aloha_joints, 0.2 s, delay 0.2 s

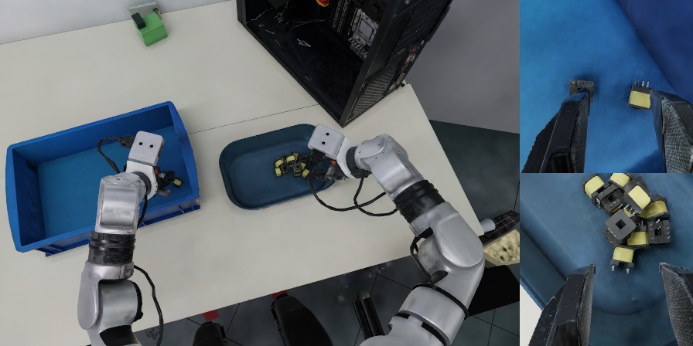R joints -67 -66 59 24 48 36 49, 364 -198 73, 35 44 -83, 77 -63 -1, 34. L joints -74 31 -29 37 -24 70 -28, 429 117 75, 48 -27 -84, -48 -88 0, 33. Camera 118 -9 761, 35 -9 -93, -25 -97 0
[-1.290, 0.543, -0.502, 0.642, -0.420, 1.229, -0.482, 0.40, -1.171, -1.149, 1.037, 0.419, 0.829, 0.623, 0.859, 0.41]

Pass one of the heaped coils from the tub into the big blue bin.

[-1.291, 0.544, -0.502, 0.643, -0.420, 1.229, -0.482, 0.40, -1.235, -1.017, 1.084, 0.518, 0.787, 0.669, 0.845, 0.42]
